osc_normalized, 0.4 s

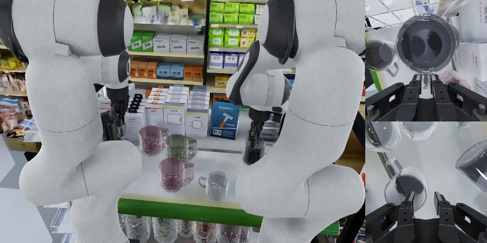R 445 -202 118, -4 1 -100, -94 35 4, 30. L 418 286 189, 0 4 -100, 98 -18 -1, 13. Camera -472 -45 838, 81 10 -58, 12 -99 0

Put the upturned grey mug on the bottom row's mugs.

[-0.001, -0.003, -0.156, 0.000, 0.000, 0.000, 0.30, -0.002, -0.003, -0.077, 0.028, -0.012, 0.007, 1.00]
